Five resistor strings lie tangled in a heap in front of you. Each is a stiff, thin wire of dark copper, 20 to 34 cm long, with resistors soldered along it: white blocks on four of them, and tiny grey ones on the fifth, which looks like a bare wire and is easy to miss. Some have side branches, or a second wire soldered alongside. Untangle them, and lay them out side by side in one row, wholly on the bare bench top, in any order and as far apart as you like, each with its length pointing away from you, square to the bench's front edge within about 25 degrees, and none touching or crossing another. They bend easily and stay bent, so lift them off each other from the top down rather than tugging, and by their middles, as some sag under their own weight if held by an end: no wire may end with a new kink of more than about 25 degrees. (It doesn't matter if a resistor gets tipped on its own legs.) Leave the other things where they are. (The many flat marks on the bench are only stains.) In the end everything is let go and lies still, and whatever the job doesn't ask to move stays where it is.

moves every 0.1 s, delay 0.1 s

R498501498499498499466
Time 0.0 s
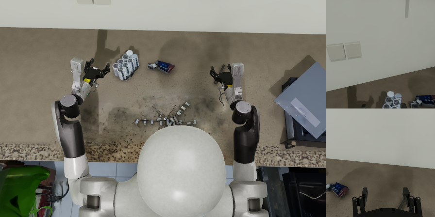C569 R568741396485527595599502515070e587765266 L434737399529527592595501469070e419757270

R496503497498497497467
R492506494497493494477
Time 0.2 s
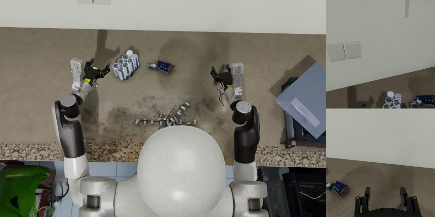C569 R567742395484529594599500517042e588765266 L434737399529527592595501469070e419757270

R487507491495489491494
R483511486493485487500
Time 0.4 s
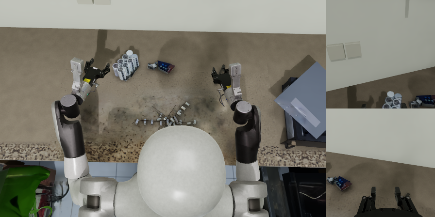C569 R564744393478533592597496525037e593763267 L434737399529527592595501469070e419757270

R479512483492481484500
R477516481490478482500
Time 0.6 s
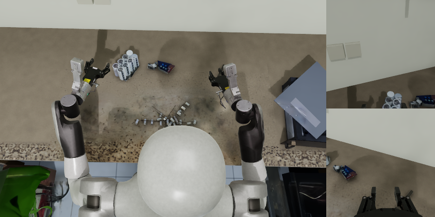C569 R559747390469541586592488538037e601759269 L434737399529527592595501469070e419757270

R476516480490477481500
R477516480490476480500e546451526
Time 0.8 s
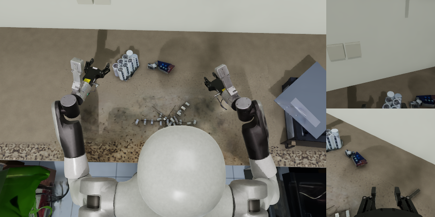C569 R553751385461552576582481555037e610751272 L434737399529527592595501469070e419757270

R477516480491475480500e538447530
R480516482492476480500
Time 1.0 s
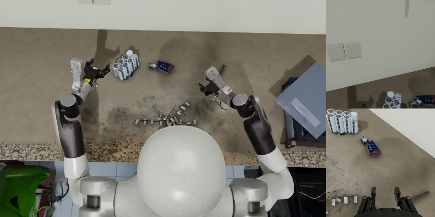C569 R547755380456563563567476571037e617742278 L434737399529527592595501469070e419757270

R478515482492476480500
R477514482493475481500
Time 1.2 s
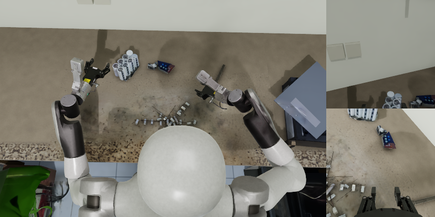C569 R542760375455574550550474583037e620733285 L434737399529527592595501469070e419757270

R476512483493474481500
R476513482493474481500
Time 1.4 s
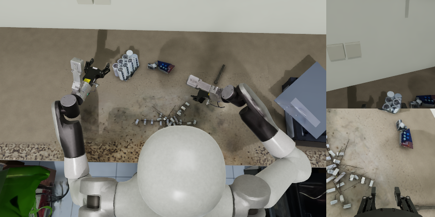C569 R538764371457583537530475592037e620726292 L434737399529527592595501469070e419757270

R473512483494474482500
R473513482495474482500
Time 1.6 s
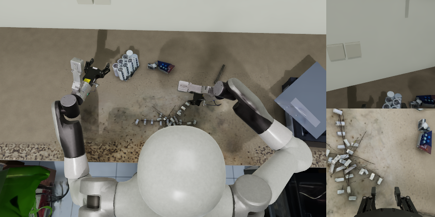C569 R532767367462589524509477597037e616720300 L434737399529527592595501469070e419757270

R472514481495473482500
R472515481495473482500e463464537
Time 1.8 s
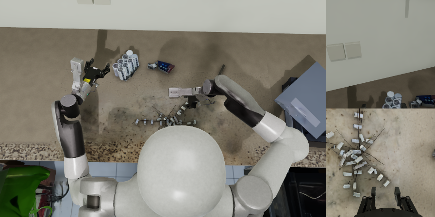C569 R527770362470595513487482598037e610715307 L434737399529527592595501469070e419757270

R472515481495473482500e457463535
R477512484497475483500
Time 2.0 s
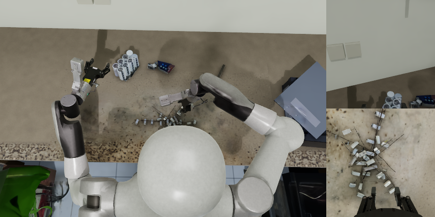C569 R522774358481598504466490594037e602709314 L434737399529527592595501469070e419757270

R477512485498476484500
R480512486498481487500e457474517
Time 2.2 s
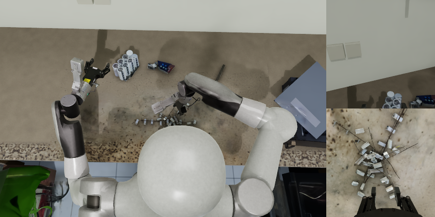C569 R517777355491600499450496587037e593704319 L434737399529527592595501469070e419757270

R484509489499484490500
R491505496500490493500
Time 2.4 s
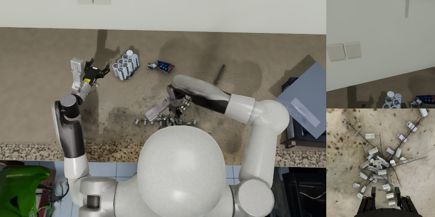C569 R514779352498600497441501580037e586700322 L434737399529527592595501469070e419757270

R494503496499494495500e481483504
R498501499500497498500e490486502
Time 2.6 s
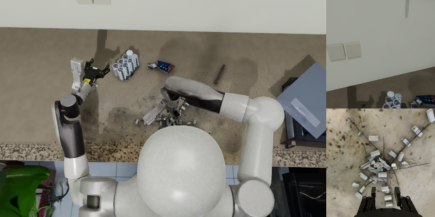C569 R512780351502600495437505578037e582698323 L434737399529527592595501469070e419757270

R500499503
hold
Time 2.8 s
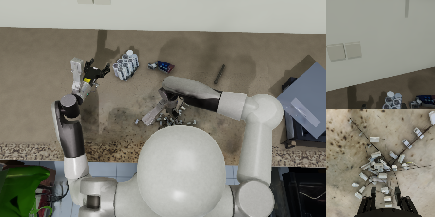C569 R512780351502600497436504577037e581696323 L434737399529527592595501469070e419757270

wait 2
R502505500
R503509499
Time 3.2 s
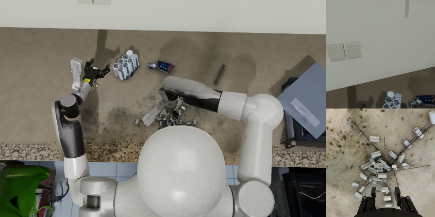C569 R512780351502600497436504577037e581696323 L434737399529527592595501469070e419757270

R505519498e498497500
R505527498e496498501
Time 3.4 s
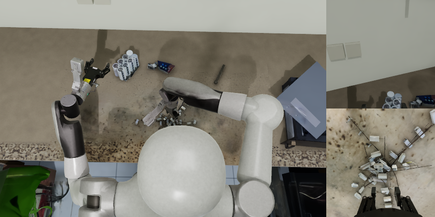C569 R513784351501600497437503577037e581696323 L434737399529527592595501469070e419757270

R505529499
R502529498
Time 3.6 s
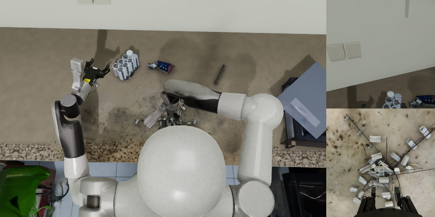C569 R514789351502600498436503577037e581697323 L434737399529527592595501469070e419757270

R501526497
R501521497e491501501
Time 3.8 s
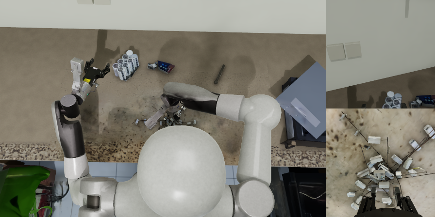C569 R514794351502600497436504577037e580698323 L434737399529527592595501469070e419757270

R500513498e491495501
R502506501
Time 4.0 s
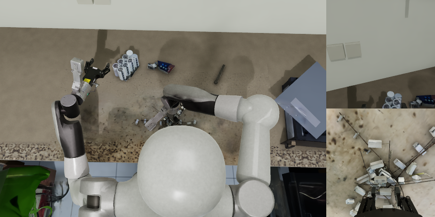C569 R514798350502600497436504577037e579699323 L434737399529527592595501469070e419757270

R500502501500500499463
R500502500500500500463
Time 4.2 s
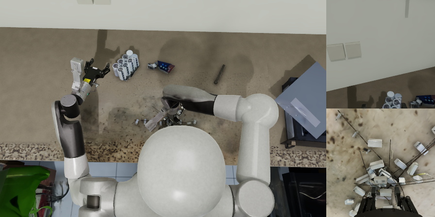C569 R514798351503600497436504577025e578698324 L434737399529527592595501469070e419757270

R499502500500500500475
R500502499500500500478e495493501
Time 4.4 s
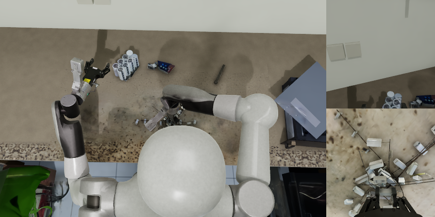C569 R514798351502600497436504577023e578698324 L434737399529527592595501469070e419757270

R500500499500500500478e495491501
R501497500500499499478
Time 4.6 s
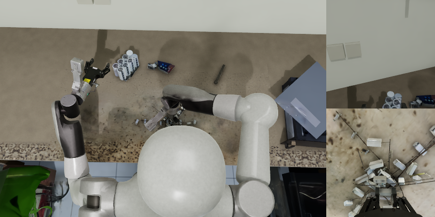C569 R514798350502600497437504577022e577697324 L434737399529527592595501469070e419757270

R500492500
R500489500
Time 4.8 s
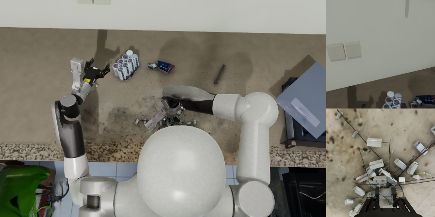C569 R514797350503600497436504577023e577695324 L434737399529527592595501469070e419757270

R499485500
R499482501
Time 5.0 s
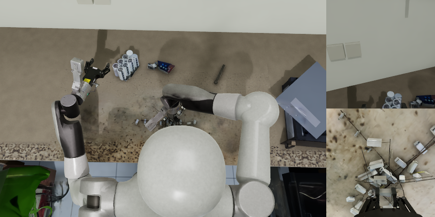C569 R514795350503600496436505577023e577694324 L434737399529527592595501469070e419757270

R499481501
R499482501e499481498
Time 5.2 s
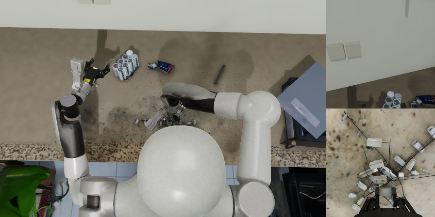C569 R514791350503600497436505577023e578691323 L434737399529527592595501469070e419757270

R499486501e497482498
R501490503
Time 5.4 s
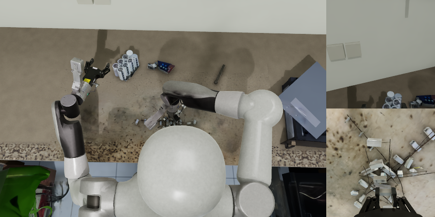C569 R514788350502600496436504577023e578688323 L434737399529527592595501469070e419757270

R500495501
hold
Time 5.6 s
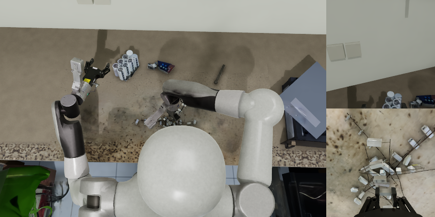C569 R514787351503600497436504577023e577687323 L434737399529527592595501469070e419757270

hold
hold
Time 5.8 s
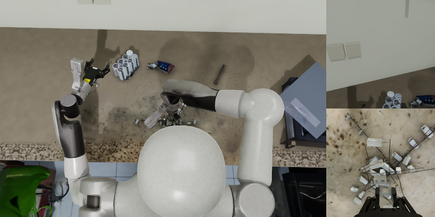C569 R514787351503600497436504577023e577687323 L434737399529527592595501469070e419757270

R504500499
R507500499500499500490
R518500499501497500490 L502502499500501502460
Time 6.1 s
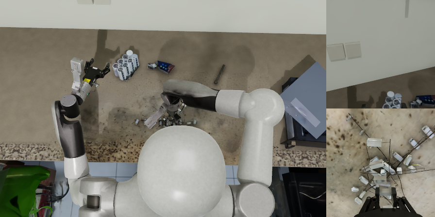C569 R515787350503600496436504576023e579686323 L434737399529527592595501469070e419757270

R525500500501495499490 L505504497499503503460
R536500499501493499490e524485492 L511509493498507507460
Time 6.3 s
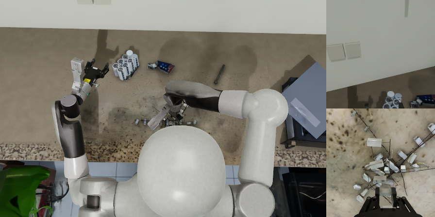C569 R520787350503600497433504574023e582685322 L434738399530528591595502468039e418757270

R542499499502492499490e529483489 L515512490498509511473
R552498499503491499490 L521518485496513516484
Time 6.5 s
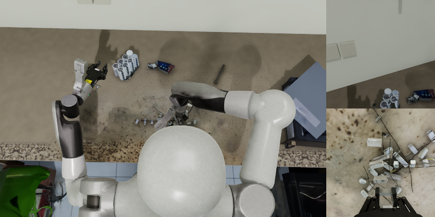C569 R528787349504600499428504569023e588682320 L437740397534531589592509462019e415755269

R556499498502489499490 L526522482495516518494
R561499497502489499490 L529525480495518521500
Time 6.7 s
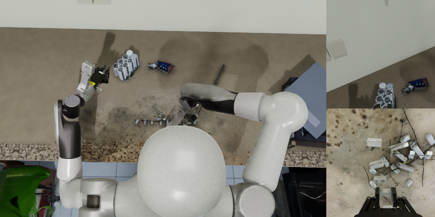C569 R539787348505600501422503563023e595680316 L443744393539539583585518451013e409751268

R564499497503489500490 L532528478495520523500
R567499496503488500490e556505464 L533528477496522523500
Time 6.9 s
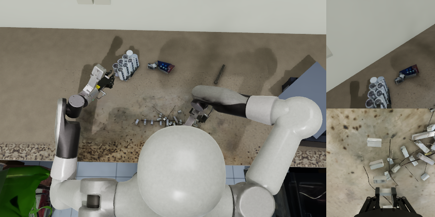C569 R551787348505600503416502555023e605678310 L449750389544548576574529439013e404746268

R568499496502488500490e557513458 L532526478496522522500
R565500494502489501490 L532527478496522522500
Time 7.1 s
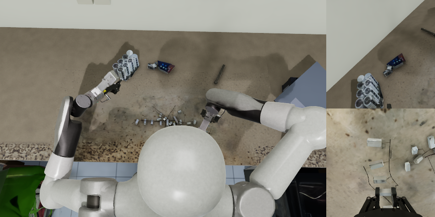C569 R565787347505600506411502546023e615680302 L456756384547557567558538428013e399741269

R565500494502489500490 L532525479497522522500
R561499495502490500490e541522449 L532525478497523522500
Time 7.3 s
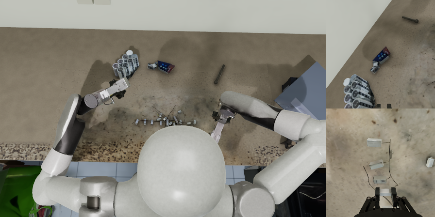C569 R578787345505600507407502537023e624682293 L462762379547566558539544419013e397737273

R557499497503490501490e536529448 L533524479497523521500
R550506495502492502490 L533524479498523521500
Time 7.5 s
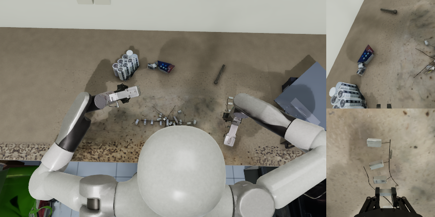C569 R590787345504599510404501528023e631686283 L468768375544575549518546413013e397734278

R546510496502493501490 L534523479499523520500
R538517497501494500490 L536523479499524519500
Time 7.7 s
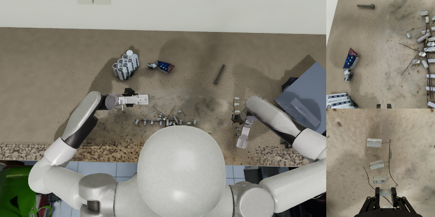C569 R599788344503599512402500522022e635690276 L474773370540582541496546411013e398733284

R532522496501496501490e507517483 L536524479499524519500
R522526496e504515491 L534523480500522518500e515488535
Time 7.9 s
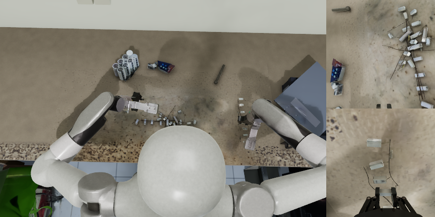C569 R605792344502599513402500517022e636692273 L481778366534587535475544414013e401732290

R515528495499499500490 L532521481500521517500e515484535
R506522497 L523516487501518514500
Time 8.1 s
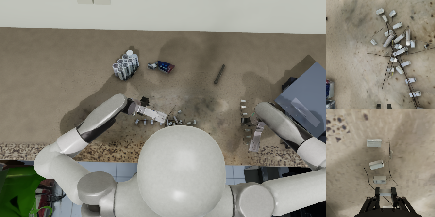C569 R608797343502599513401499517022e636694272 L487783361528591530457540419013e405730296

R502517498 L520512490501514510500
R501511499 L513509493500509507500
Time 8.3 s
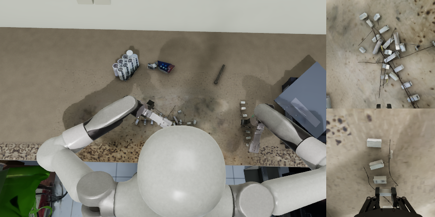C569 R609800343502599513401499517022e636695273 L491786359524593528446537424013e408729300

R501508499 L509505495500506504500e505485515
R500504500500500500515 L504502499500502502500e499480512
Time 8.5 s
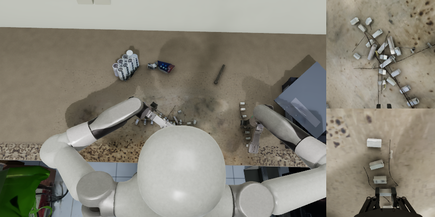C569 R609802343502599513401500517022e636695274 L494787357523594526442535426013e409727303

R500502499500500500515e501505498 L498499502
R501501500500500500513e501505497 L498499502
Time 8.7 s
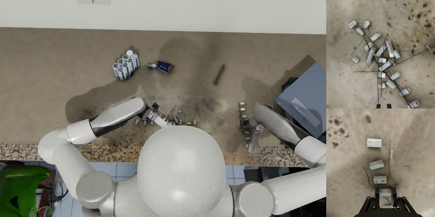C569 R609802343502599513401500516033e636696274 L494787358522594526441534427013e409724305

hold
hold
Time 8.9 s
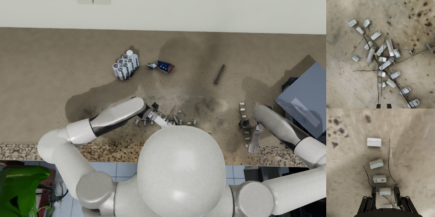C569 R609802343502599513401499516036e636696273 L493787358522594526441534427013e409724305

hold
hold
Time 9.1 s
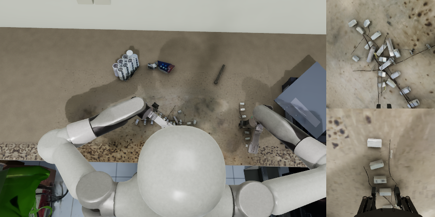C569 R609802343502599513401500517036e636696273 L493787358521594527441534426013e409724305

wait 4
R500492499 L501504502
R500485498 L503507503
R498471499 L506515504
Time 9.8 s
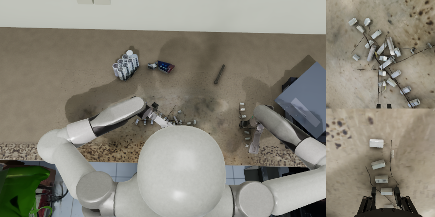C569 R609800342502599512401500517036e637696272 L493788359521594527442534426013e410724305

R498461499 L509520505e508497509
R498456502 L508524505e508496509
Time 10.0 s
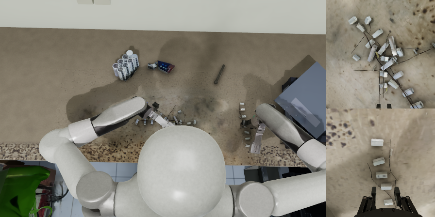C569 R609793341502599511401500517036e637696269 L495793360522594526442534426013e411724306

R499455503 L505522508
R499465504 L505519505
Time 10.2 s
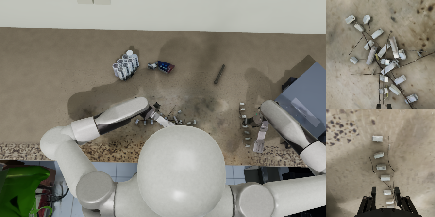C569 R609784341502599511401500517036e638695266 L496797362521594527442535426013e413724307

R499475504 L505516502
R499488502 L504510500
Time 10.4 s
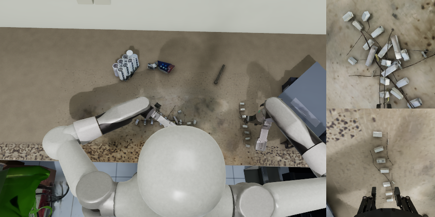C569 R609779342502599512401500517036e638695264 L496800363521594527442534426013e414725308

R500495502 L503506499
L503504500500501500487e502495504
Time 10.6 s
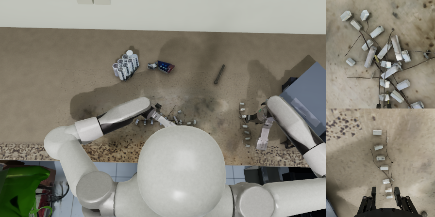C569 R609778342502599512401500517036e638695264 L497801363521594527442534426013e414725308

L503504500500501500487e502495504
L502501501501501500495
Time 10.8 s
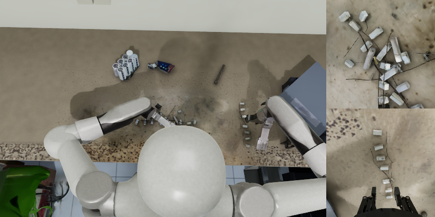C569 R609778342502599512401500517036e638695264 L497802363521594527441534426001e414725309

hold
L501499500
